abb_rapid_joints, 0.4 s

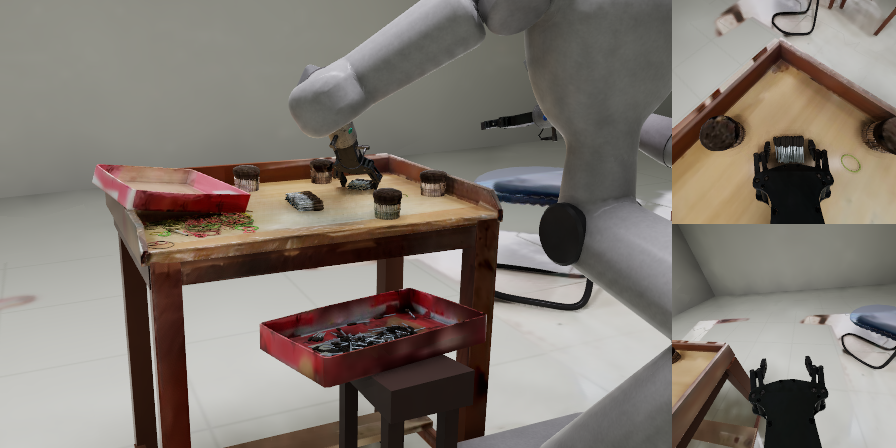R joints 0 9 0 -103 11 27 7, 569 -208 120, 95 17 -25, 17 -99 -4, 70. L joints -41 43 50 -80 -32 42 -33, 535 182 18, 41 -46 -79, -74 -67 0, 70. Camera -901 875 348, 88 -39 -26, -40 -91 0
T_ROB_R: MoveAbsJ [-0.4,9.1,-0.5,-102.7,10.6,26.6,6.7], vmax, fine, tool0;
T_ROB_R: g_MoveTo 70.4;
T_ROB_L: MoveAbsJ [-40.9,43.5,50.1,-79.9,-32.0,42.0,-33.0], vmax, fine, tool0;
T_ROB_L: g_MoveTo 70.0;

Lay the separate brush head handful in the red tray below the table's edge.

T_ROB_L: MoveAbsJ [-41.0,43.3,50.2,-79.6,-31.9,41.9,-33.0], vmax, fine, tool0;
T_ROB_L: g_MoveTo 29.8;
